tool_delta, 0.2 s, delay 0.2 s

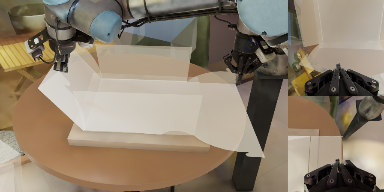R 319 492 912, 0 100 8, 100 0 -4, 0. L -246 447 886, -17 89 43, -9 42 -90, 0. Camera 604, 1 52 85, 100 -1 0

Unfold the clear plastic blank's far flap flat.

R533499497500503500499 L485507521493496502499
